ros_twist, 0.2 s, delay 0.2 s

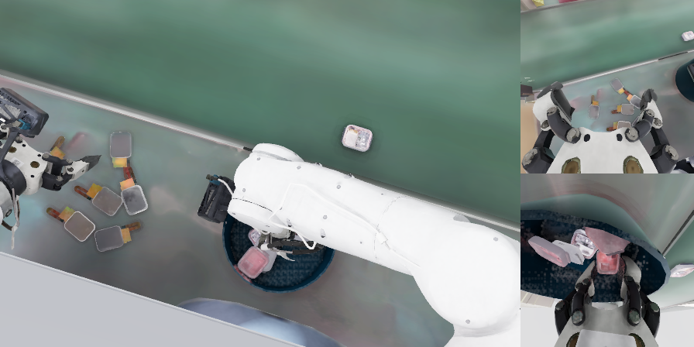R 339 -9 28, -2 -15 -99, 100 -6 -1, 38. L 353 350 151, 78 -22 -59, -26 -96 0, 120. Camera 183 -7 1225, 18 5 -98, 29 -96 0

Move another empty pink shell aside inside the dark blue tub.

right_twist: {linear: {x: 0.005, y: 0.003, z: 0.051}, angular: {x: 0.01, y: 0.00, z: -0.02}}
right_gripper: {position: 0.024}
left_twist: {linear: {x: 0.000, y: 0.000, z: 0.000}, angular: {x: 0.00, y: 0.00, z: 0.00}}
left_gripper: {position: 0.120}
